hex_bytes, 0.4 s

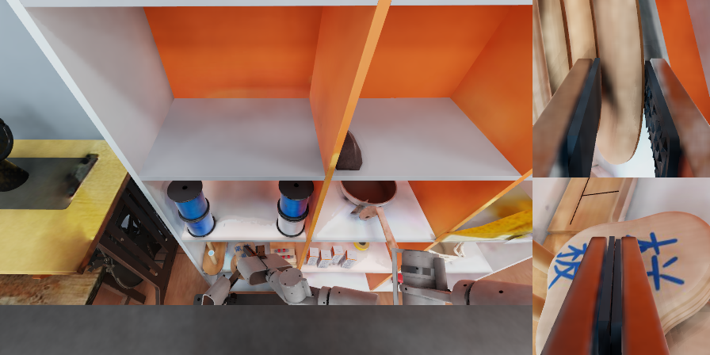R -77 834 340, -51 53 67, 85 45 29, 0. L -117 934 279, 45 43 78, -22 90 -37, 16. Base. Camera 660, 0 77 64, 100 0 0

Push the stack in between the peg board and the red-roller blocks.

7A47B57867F07D3834FFF80689884375F8117FFAAE800800800
